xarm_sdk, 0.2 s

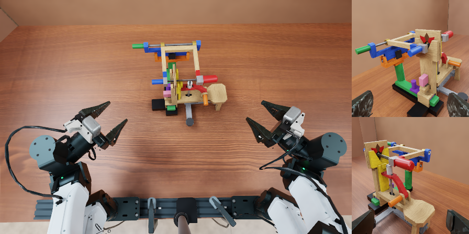R 265 -205 203, 71 70 -3, 70 -71 0, 69. L 261 197 216, 70 -71 -3, -71 -70 -13, 69. Camera 62 30 787, 31 0 -95, -1 -100 0
right.set_servo_cartesian([265.2, -205.5, 202.7, 178.2, -88.4, 46.1])
right.set_gripper_position(625)
left.set_servo_cartesian([261.0, 197.1, 216.4, -101.6, -82.5, -123.6])
left.set_gripper_position(624)

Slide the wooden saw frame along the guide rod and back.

right.set_gripper_position(632)
left.set_servo_cartesian([256.0, 202.0, 206.3, -152.8, -88.1, -71.4])
left.set_gripper_position(627)
